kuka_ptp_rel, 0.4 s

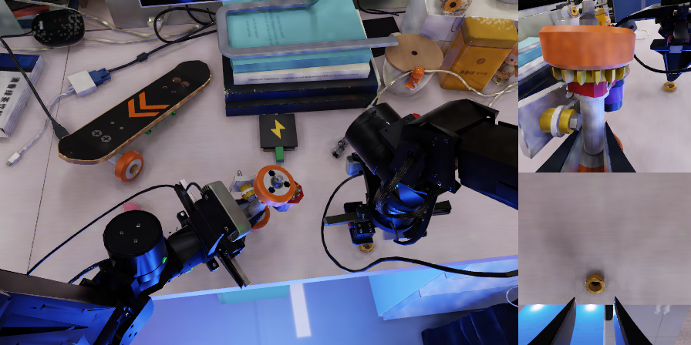R joints 24 98 66 -57 -2 25, 266 -174 43, -2 1 -100, 0 -100 -1, 32. L joints -34 109 30 68 24 18, 316 -2 76, 50 -84 -19, -86 -47 -19, 18. Camera 77 17 605, 49 -5 -87, -11 -99 0

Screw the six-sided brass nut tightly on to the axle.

R: PTP_REL {A1 0.00, A2 0.91, A3 -1.95, A4 2.88, A5 0.02, A6 -0.13}
R: GRIP(32.3)
L: GRIP(0.0)
